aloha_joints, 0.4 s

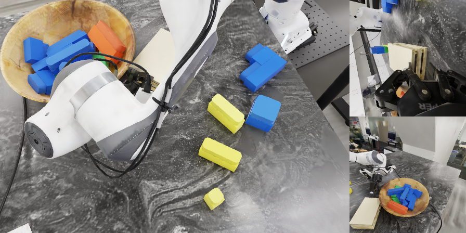R joints 29 49 -19 -69 -4 65 68, 508 90 48, -70 -41 -58, 50 30 -81, 46. Camera 631 489 685, -21 -40 -89, -89 46 0
[0.507, 0.853, -0.326, -1.205, -0.068, 1.138, 1.187, 0.52]

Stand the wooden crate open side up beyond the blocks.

[0.515, 0.809, -0.332, -1.263, -0.078, 1.156, 1.182, 0.52]
